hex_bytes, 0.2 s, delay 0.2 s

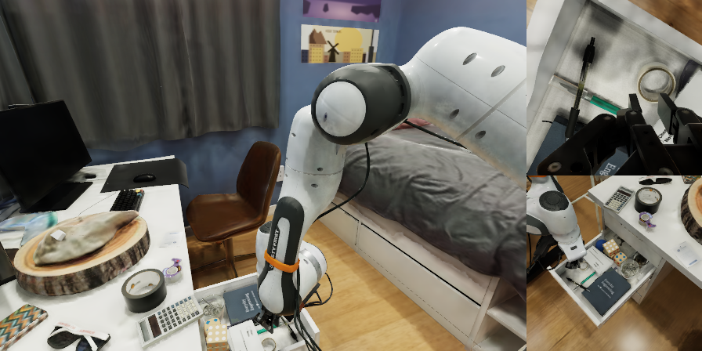R 10 693 535, -1 100 0, -64 0 -77, 24. Camera 526, -1 37 93, 100 3 0

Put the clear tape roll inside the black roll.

8068018F280780F804B90
